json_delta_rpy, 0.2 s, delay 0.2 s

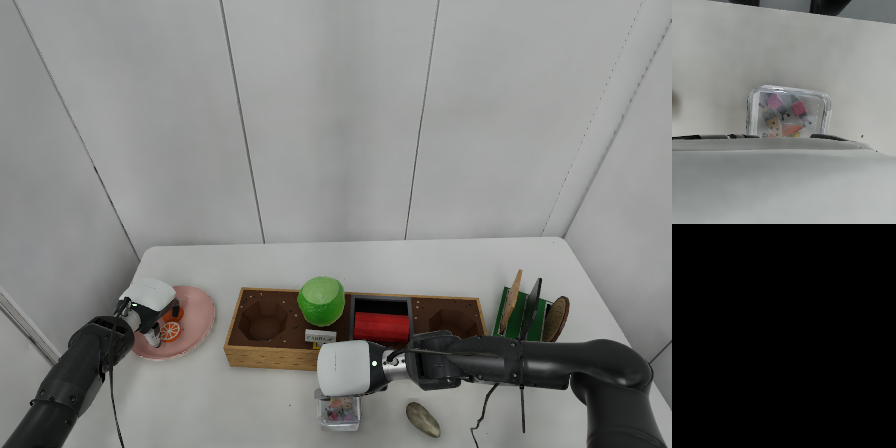R 363 23 77, -8 1 -100, -11 99 2, 40, tips -61 122 174, -55 185 167, -41 122 106, -58 127 97, -85 124 93. L 542 414 43, 4 13 -99, 97 -26 1, 66, tips -4 110 189, -5 196 181, 5 124 115, 24 129 113, 45 130 116. Camera 13 36 834, 74 -1 -68, -2 -100 -1

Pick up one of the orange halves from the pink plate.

{"right": {"position": {"x": -5.5, "y": -22.2, "z": -1.9}, "rotation": {"roll": 1.7, "pitch": -3.6, "yaw": 5.3}, "grip": 0.72}, "left": {"position": {"x": 0.1, "y": 0.4, "z": 0.6}, "rotation": {"roll": 0.4, "pitch": -0.3, "yaw": 0.3}, "grip": 0.28, "thumb": {"thumb_x": -0.4, "thumb_y": 6.6, "thumb_z": -1.0}, "index": {"index_x": -0.1, "index_y": -8.4, "index_z": 0.2}}}
